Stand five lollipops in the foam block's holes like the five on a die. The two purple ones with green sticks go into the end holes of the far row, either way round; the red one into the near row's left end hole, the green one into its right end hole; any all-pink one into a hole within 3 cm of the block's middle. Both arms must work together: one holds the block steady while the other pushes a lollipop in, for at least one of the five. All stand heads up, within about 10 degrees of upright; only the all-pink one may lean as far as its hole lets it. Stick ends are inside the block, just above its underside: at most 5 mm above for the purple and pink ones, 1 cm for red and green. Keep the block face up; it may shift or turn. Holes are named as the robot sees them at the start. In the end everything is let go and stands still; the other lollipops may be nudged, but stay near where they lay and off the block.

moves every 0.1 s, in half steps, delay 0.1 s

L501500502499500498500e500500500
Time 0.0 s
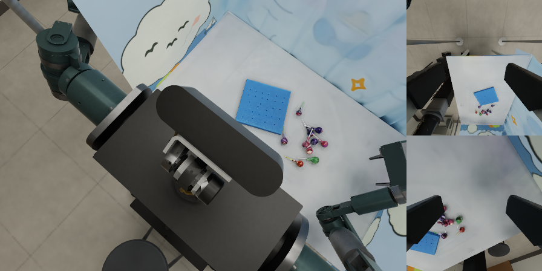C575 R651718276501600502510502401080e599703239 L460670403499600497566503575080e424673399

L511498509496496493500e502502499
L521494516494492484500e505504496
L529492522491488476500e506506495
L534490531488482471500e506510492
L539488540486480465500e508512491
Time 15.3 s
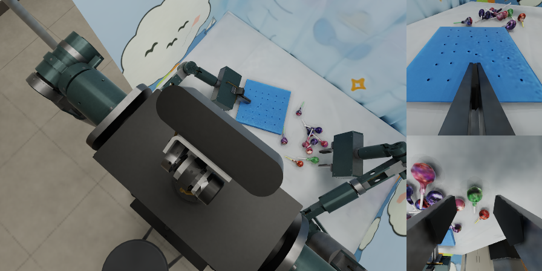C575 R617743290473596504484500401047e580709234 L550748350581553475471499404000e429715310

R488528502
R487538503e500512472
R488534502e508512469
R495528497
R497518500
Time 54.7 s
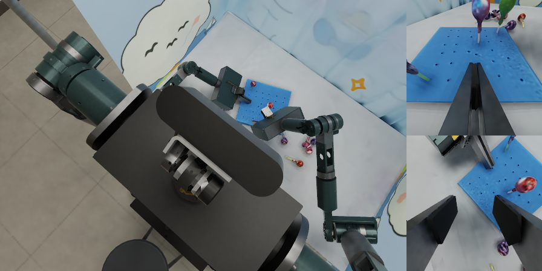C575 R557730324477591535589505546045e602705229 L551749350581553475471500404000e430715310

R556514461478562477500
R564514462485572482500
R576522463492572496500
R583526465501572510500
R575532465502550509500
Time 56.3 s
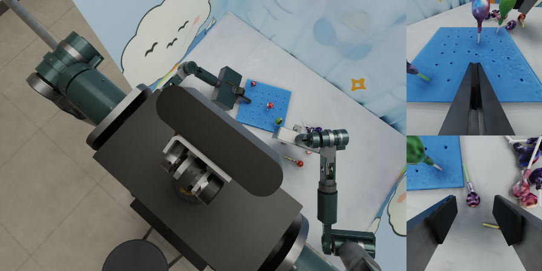C575 R586743309509597523593500464045e602708219 L551749350581553475471500404000e430715310

R494538508
R497534505
R500528503e508498494
R501518502e512498495
R503512500
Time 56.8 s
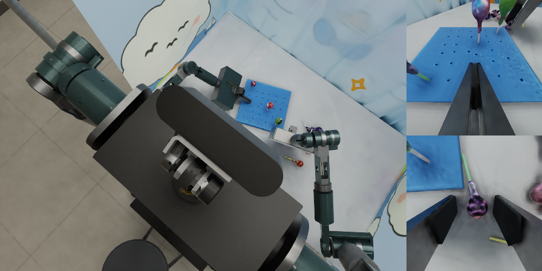C575 R585752311509597522593499464045e601709217 L551749350581553475471500404000e430715310

R500506500500500500472
R500500500500500500472
R500500500500500500491
R500500500500500500493
R500500500500500500493
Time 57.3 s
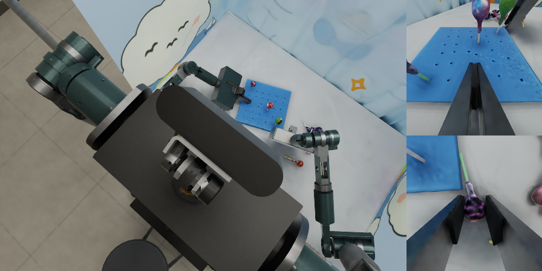C575 R586752311509597523593499464025e601709218 L551749350581553475471500404000e430715310

R500500500500500500493
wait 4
R500482500500500500504
R500466500
R502444514506522513500
R502428524510546528500
R501436536511560541500
R502448543511568551500
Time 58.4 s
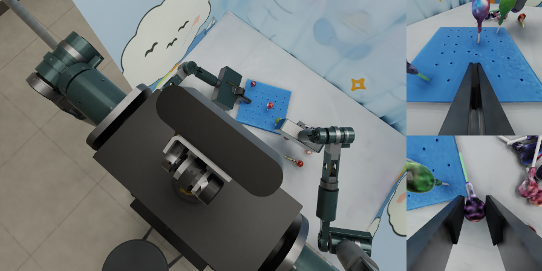C575 R586739314501597526581515444025e598709221 L551749350581553475471500404000e430715310

R503458547507568555500
R504466549502568558500
R504468551496566561500
R503472553493562563500
R501474557489558564500e473480554
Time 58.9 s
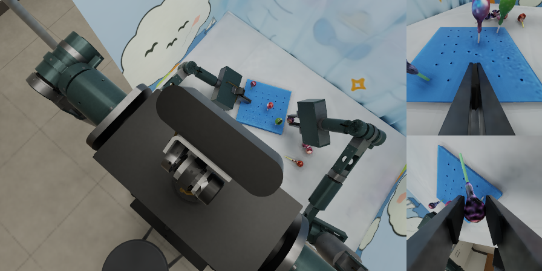C575 R586729327470588538513543411025e582709232 L551749350581553475471500404000e430715310

R502478558484554568500e490476553
R508480559480550566500
R505482559477544569500
R502486558477536569500e521468550
R504490557477530566500e539470540
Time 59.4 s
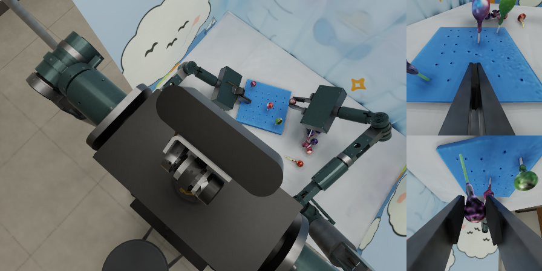C575 R586724343439565545449511415025e578701248 L551749350581553475471500404000e430715310

R507500549481518555500
R507506546486510548500
R505508537496502535500
R503512526504496523500e556478511
R503522516505498512500e548488499
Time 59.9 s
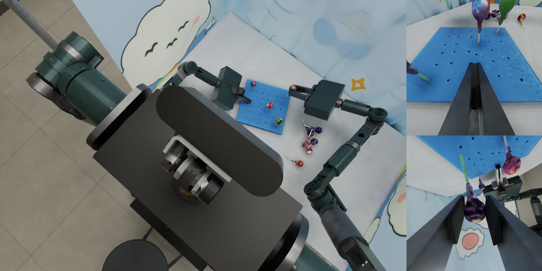C575 R587725356419535547443474422025e589692257 L551749350581553475471500404000e430715310

R505532506501498504500
R501524504
R501514502
R500506500
hold
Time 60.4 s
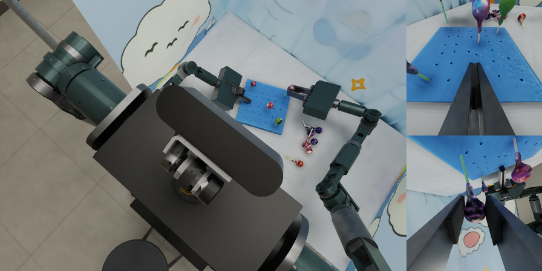C575 R588731357418533546445473421025e595690258 L551749350581553475471500404000e430715310

hold
hold
R503506500
R504508499
R506508498
R506508498
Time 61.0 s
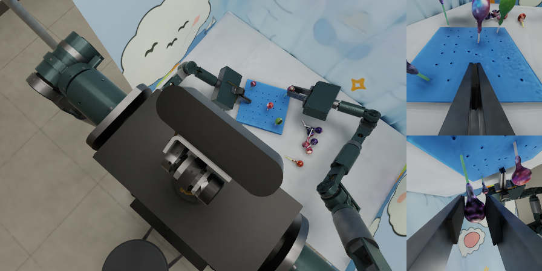C575 R588732356418533546445473421025e596690258 L551749350581553475471500404000e430715310

R504506499
R503506500
R503506500e512504490
R504504499e514504488
R505508496
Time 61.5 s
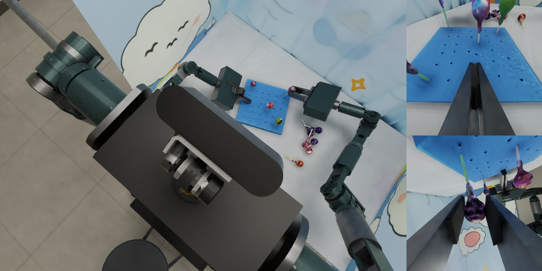C575 R590734356418533547444474421025e598689257 L551749350581553475471500404000e430715310

R502504499
R500504500
R500504500
R502504499
hold
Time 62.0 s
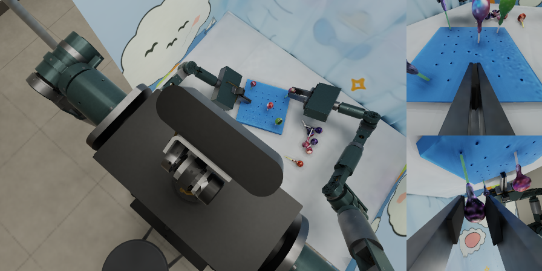C575 R590735356418533547444473421025e600689257 L551749350581553475471500404000e430715310

R500504500
R498504501
R500504500
R500504500e508504491
R500504500e509504492
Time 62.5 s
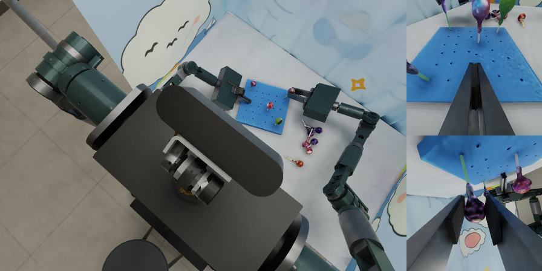C575 R590736357418532547444474421025e600689257 L551749350581553475471500404000e430715310

R500508497
hold
hold
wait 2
R499498498
R499498496
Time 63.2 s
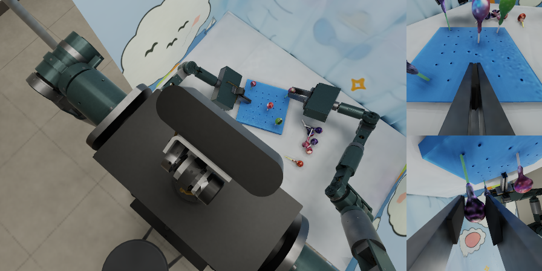C575 R590736357418533547444474421025e601689256 L551749350581553475471500404000e430715310

hold
R499500498
R497500497
R498502494
R497502497
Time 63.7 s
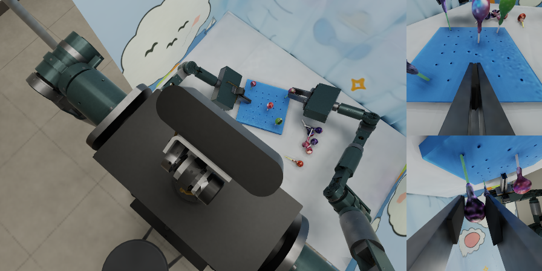C575 R590736356418533547444475421025e601690255 L551749350581553475471500404000e430715310

hold
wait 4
R497500500
R497500500
R497500500
R496500501
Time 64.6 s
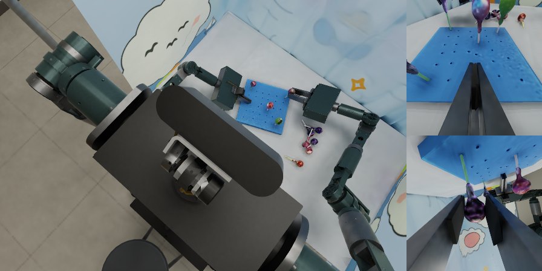C575 R590736356418533548444475421025e600691255 L551749350581553475471500404000e430715310

R494502500
R497502500
hold
hold
hold
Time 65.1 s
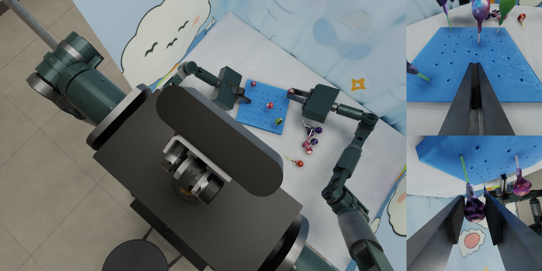C575 R589736356418533548444475421025e600691255 L551749350581553475471500404000e430715310

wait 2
R501498502
hold
R503498500
R506500500
R504502502
R501502502
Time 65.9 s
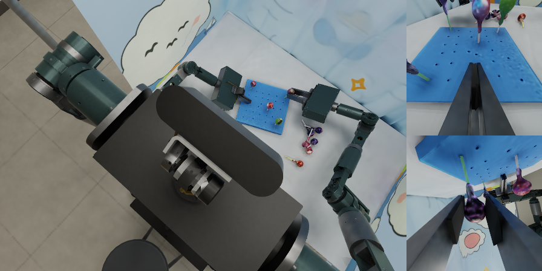C575 R589736356418533547444474421025e600690255 L551749350581553475470500404000e430715310

hold
hold
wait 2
R498508501499500496500
R494514502497500490500
R493514501495500491500
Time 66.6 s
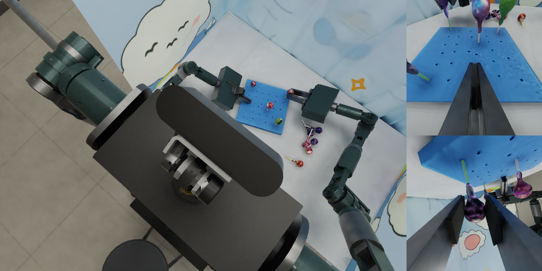C575 R589738356419535547444475421025e600690255 L551749350581553475470500404000e430715310

R494512502496500493500
R497506503
hold
hold
hold
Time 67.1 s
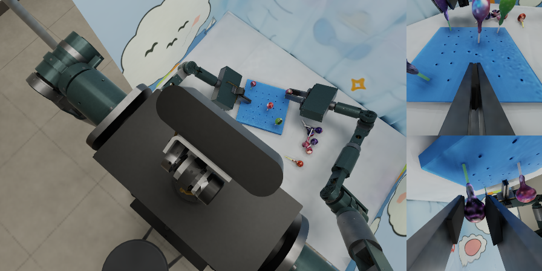C575 R588739356421540546442475422025e599691255 L551749350581553475470500404000e430715310

R500502500500500500515
R502502499500500500515
R499500498
hold
hold
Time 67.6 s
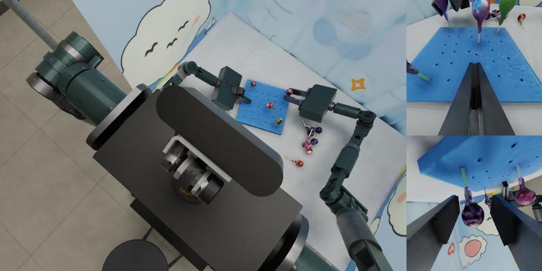C575 R588740356421540546442475422039e598692254 L551749350581553475470500404000e430715310

hold
R507486496
R512470493
R522444486
R531422481
R533422483500500497507
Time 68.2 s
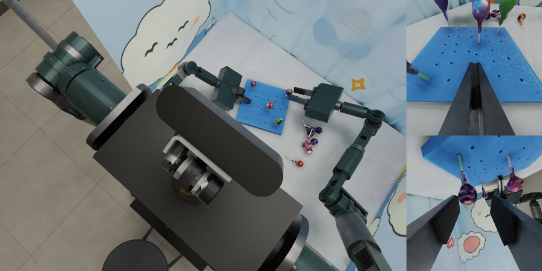C575 R591731354420540545443475422039e598693253 L551749350581553475470500404000e430715310

R531428484500500497507
R519460492
R506492500
hold
Re506504492
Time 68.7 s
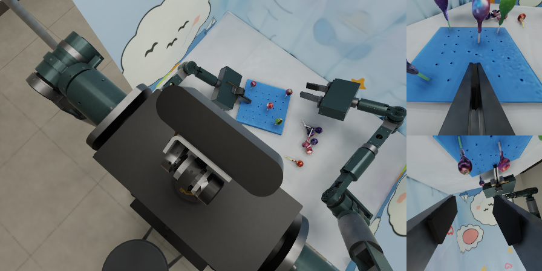C575 R596719351421541546443476422045e600693252 L551749350581553475470500404000e430715310

R500502494e497504497
R502514477499496490500e489510493
R502522462500492482500e490518482
R504532442500488472500e488526471
R506540427497484466500e486532462
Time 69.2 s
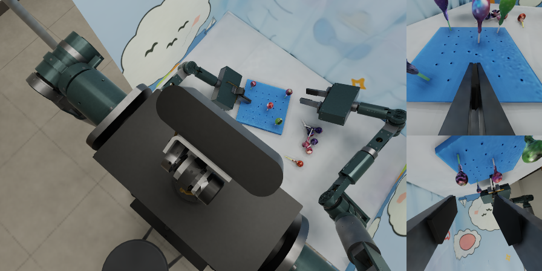C575 R597723343425552541444483419045e598697248 L551749350581553475470500404000e430715310

R508542413496482461500e484534456
R510540403494480458500e480538449
R511536394492480457500e479536447
R511530392492480457500e475536442
R508522391491482461500e475532442
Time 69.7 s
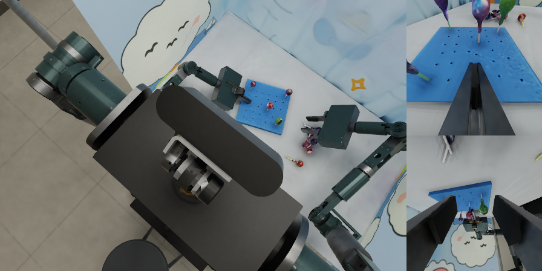C575 R600733318443578525455496411045e593705237 L551749350581553475470500404000e430715310

R505512397490484464500e474528444
R503506404490486466500e476524447
R499498415491488471500e480520451
R496496430493490477500e482516460
R496496449496492483500e487510469
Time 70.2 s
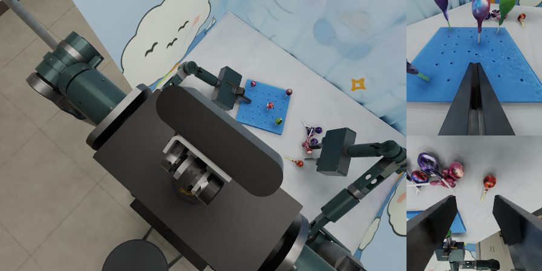C575 R602735292469594511466499406045e587712224 L551749350581553475470500404000e430715310

R495498473498496491500e493506482
R496498493e498502494
hold
hold
hold
